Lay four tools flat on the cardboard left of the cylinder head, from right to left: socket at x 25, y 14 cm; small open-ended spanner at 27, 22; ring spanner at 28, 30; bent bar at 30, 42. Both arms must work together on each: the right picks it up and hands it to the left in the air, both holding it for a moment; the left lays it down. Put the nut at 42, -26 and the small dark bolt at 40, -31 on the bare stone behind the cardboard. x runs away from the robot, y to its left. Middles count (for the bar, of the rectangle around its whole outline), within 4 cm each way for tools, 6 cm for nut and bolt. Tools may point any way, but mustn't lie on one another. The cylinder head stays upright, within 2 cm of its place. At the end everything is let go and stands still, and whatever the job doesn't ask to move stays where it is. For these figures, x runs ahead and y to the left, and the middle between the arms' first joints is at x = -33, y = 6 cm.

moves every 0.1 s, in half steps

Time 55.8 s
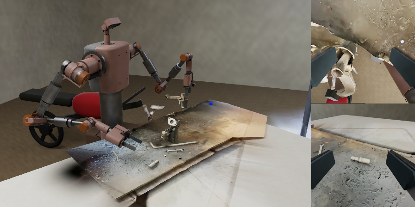C520 R481690594588534467465501406078e334669636 L570679781499600499465499406078e523667804

R519502499505502509500
R537502501510504520500 L503496497
R548498501514506527500 L503496497
R552494502517508528500 L502496499
R550494503518506530500
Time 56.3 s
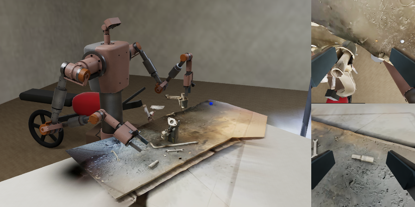C520 R489693594578553468461502408078e356682639 L570679781499600499465499406078e522667804

R546494504518506530500
R541492506515508529500e670534492
R538494509516506530500
R532494511518506530500
R528494511517506528500
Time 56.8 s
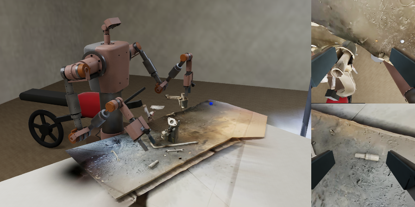C520 R498692594555579474453503412078e400690634 L570679781499600499465499406078e522667804

R518494508510502515500
R512498508511504517500e568488464
R508502510514506527500e582482456
R509498507509502518500
R508498510510502520500
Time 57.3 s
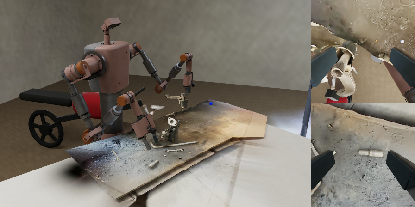C520 R501693596538590480448503415078e420686627 L570679781499600499465499406078e522667804

R505502513515504529500
R509498512518506532500
R506500511518506532500
R504500511516506532500e565462469
R502500510516506532500e559462469
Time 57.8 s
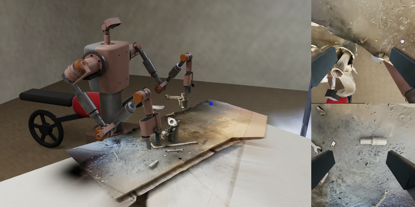C520 R502693598510599494442501419078e438678621 L570679781499600499465499406078e522667804

R500498506509500518500
hold
R498502505
R498502505
R497500503
R499500503
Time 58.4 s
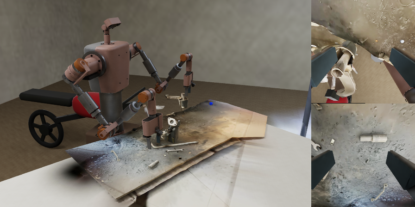C520 R502693598505600496441500419078e442675619 L570679781499600499465499406078e522667804

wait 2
R497502499500502500500e497502499
R490508495500506500500e486506492
R479514495499512498500e470514483
R467518493499516496500e455520476
R459522492498518494500e440524471
R448528492498520494500e427526465
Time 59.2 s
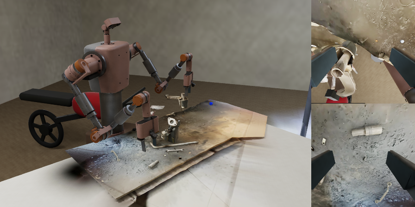C520 R496697597507600495432501427078e433679615 L570679781499600499465499406078e522667804

R437530498499522496500e417524461
R427530504499522498500e410522459
R421530511502520499500e404516459
R415530519502518499500e399510459
R411528525501516502500e400504461
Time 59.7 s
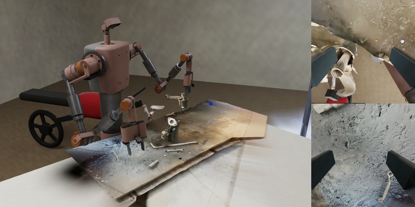C520 R477704600509599495418504444078e410684604 L570679781499600499465499406078e522667804

R407524531504512505500e402498462
R406522533505512507500e408492466
R410518534505510507500e416488470
R416516533505508509500e426486472
R430510529503506507500e443486479
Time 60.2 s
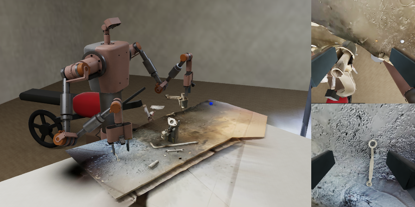C520 R455709609503600499411502454078e387682596 L570679781499600499465499406078e522667804

R446506522502504506500e458488484
R469504514e475492490
R489502504e490498497
hold
hold
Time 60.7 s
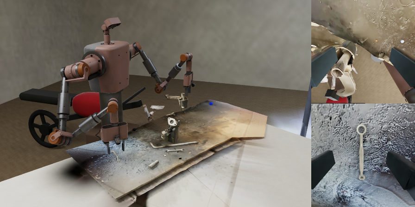C520 R447710612500600499410500456078e381680594 L570679781499600499465499406078e522667804

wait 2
L505500490499502498500e500500496
L517504459499508492500e501498487
L533506417498518484500e503494473
L542506378498528477500e505490462
L544502343496534472500e503488452
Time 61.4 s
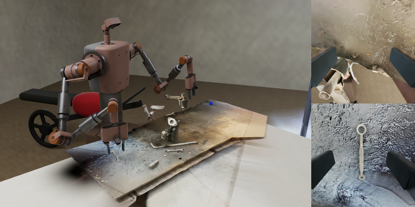C520 R447710612500600499410500456078e381680594 L576680766510599497454502411078e523666800

L538496311496542465500e502484442
L526488290493546460500e500482438
L507480275495550457500e500480436
L486470270494554455500e497478435
L464462272491556454500e493478436
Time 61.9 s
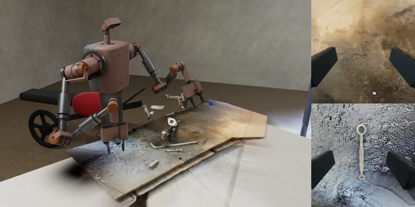C520 R447710612500600499410500456078e381680594 L582676711541589480425520437078e523661784

L445460286490554457500e491478441
L431460310492548460500e491478448
L432464346492540467500e492480456
L440474386495532476500e493486469
L460484434497520486500e495490481
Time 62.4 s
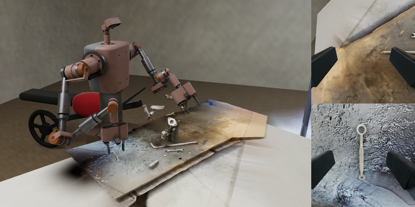C520 R447710612500600499410500456078e381680594 L566666665554570453416543469078e521656771

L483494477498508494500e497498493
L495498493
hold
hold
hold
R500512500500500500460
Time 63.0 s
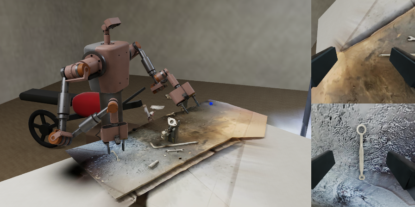C520 R447710612501600499410500456069e381680594 L565665663554569451416545470078e521656770

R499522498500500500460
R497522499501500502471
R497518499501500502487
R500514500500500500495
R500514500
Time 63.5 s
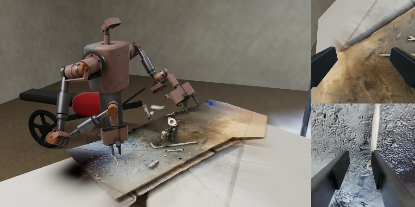C520 R448715612501600500410501456032e378680594 L565665663554569451416545470078e521656770

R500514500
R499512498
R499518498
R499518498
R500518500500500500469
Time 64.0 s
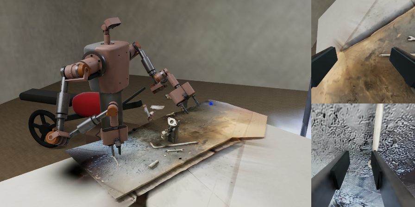C520 R447715611501600500410500456022e377680594 L565665663554569451416545470078e521656770

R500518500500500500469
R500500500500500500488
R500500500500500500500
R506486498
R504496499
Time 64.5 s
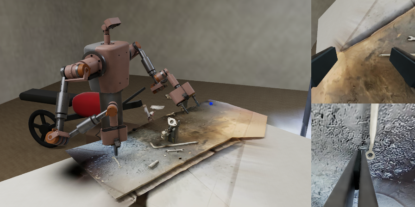C520 R447715611501600499410501456000e377680594 L565665663554569451416545470078e521656770

hold
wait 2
R503478486500500500530
R505454474500500500530
R511452455500502500515
R514464446
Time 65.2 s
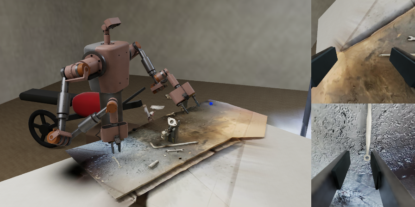C520 R449707605501600500410501456030e382679590 L565665663554569451416545470078e521656770

R513474455502502499500
R509492462
R508506465503502501500
R508510469
R505506479
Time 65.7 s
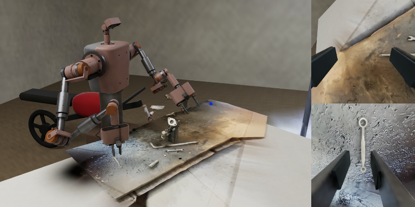C520 R451706596500600501410501457030e383676586 L565665663554569451416545470078e521656770

R503508486498502501500
R503512490
R502512493
R502512493
R502512493
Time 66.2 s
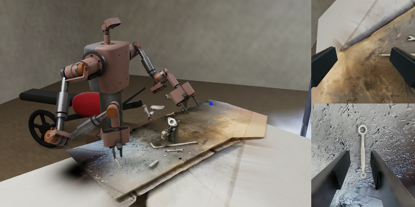C520 R452708594501600501409501458030e381676585 L565665663554569451416545470078e521656770

R502510493
R500510494
R499506498
Re499494492
Re501494491
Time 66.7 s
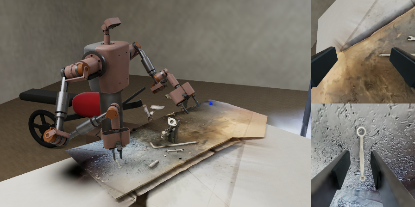C520 R452710593501600501409501458030e380675585 L565665663554569451416545470078e521656770

hold
hold
hold
R499512503
R498522505
R496520506
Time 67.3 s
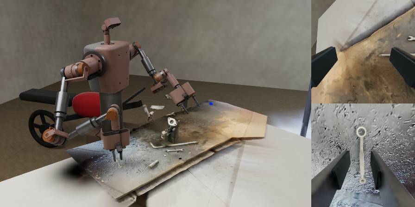C520 R452712593501600500409501458030e379675585 L565665663554569451416545470078e521656770

R497518503
R498516501
R498514501
R500512500
R500512500
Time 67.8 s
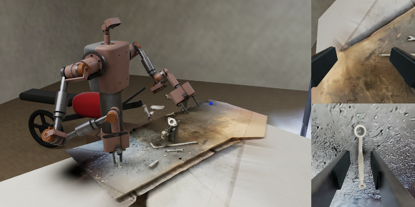C520 R451716593501600500409501458030e377675586 L565665663554569451416545470078e521656770

R498514501
R498510501
R499504503498500501470
R501500502498500501470
R500500500500500500490
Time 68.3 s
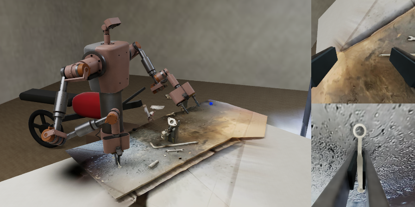C520 R451718593500600500409500458008e377675586 L565665663554569451416545470078e521656770

R500500500500500500493
R500500500500500500493
R500500500500500500493
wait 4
R510474503
R519448506501500497493
R553432516502500495493
R576426525504500494493
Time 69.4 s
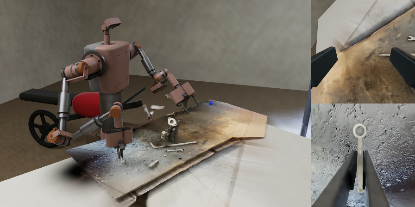C520 R457707595501600501409501458008e387676585 L565665663554569451416545470078e521656770

R576440525504500492493
R562458522504502494493
R560470522504502494493
R566474522504500494493
R567476524504500494493
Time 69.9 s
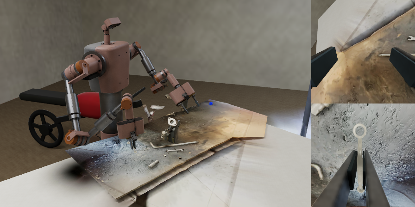C520 R474698601507600505409508459008e408677587 L565665663554569451416545470078e521656770

R544484515
R537488514503500497493
R546490515502502495493
R554492518502502495493
R555494520502500495493
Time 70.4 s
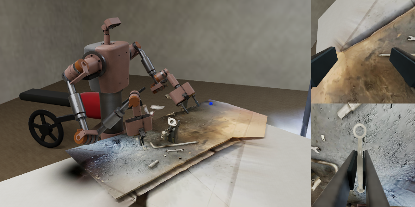C520 R486695605511599507409513461008e419676590 L565665663554569451416545470078e521656770

R556496519504500494493
R554498518505502496493
R553500516503502497493
R556500518502500495493
R556502518502500495493
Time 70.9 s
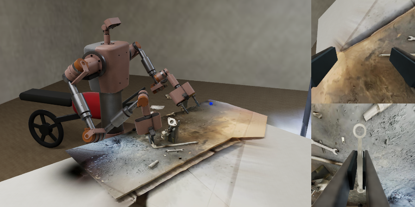C520 R499695609515598509409517462008e427675594 L565665663554569451416545470078e521656770

R555504516502502495493
R555506516504502494493
R553508516504502494493
R555508516
R554506514503500497493
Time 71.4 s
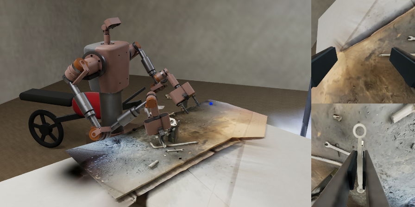C520 R515697614520597512409523464008e435673598 L565665663554569451416545470078e521656770

R557506515502500495493
R554506514502502495493
R554506514502502495493
R554504514502502495493
R556502513502502495493
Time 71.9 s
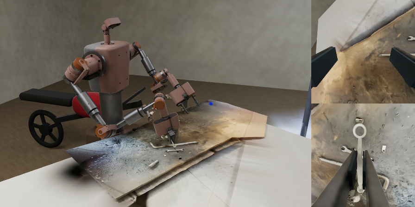C520 R528698617524596514410527466008e441671601 L565665663554569451416545470078e521656770

R556500513502500495493
R556500513502500495493
R556498513502502495493
R557494515502502495493
R555492516502502495493
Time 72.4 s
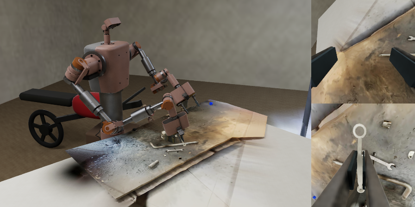C520 R544698620529594515411533468008e450666606 L565665663554569451416545470078e521656770

R552490519502502493493
R551488522500500494493
R550484526500500496493
R548480525502502495493
R545476528502502495493
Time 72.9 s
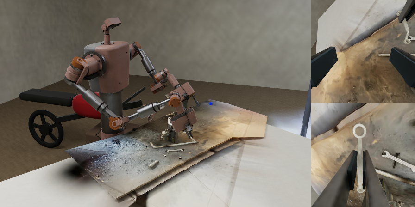C520 R556694625534593516412537469008e457662609 L565665663554569451416545470078e521656770

R542474531500502494493
R547462546500500494493
R552452558500500494493
R548436572500500494493
R542426578500500494493
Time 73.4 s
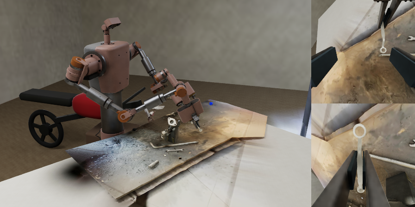C520 R569682639540590516414543471008e467653618 L565665663554569451416545470078e521656770

R524420576
R508416572498500494493
R493430554498500494493
R484444538
R489470517
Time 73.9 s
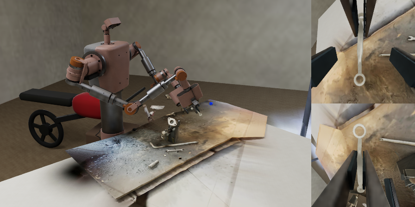C520 R569665654542589515415545471008e473646625 L565665663554569451416545470078e521656770

R498490505
hold
hold
L501500502500500500460
L503498503500500500460
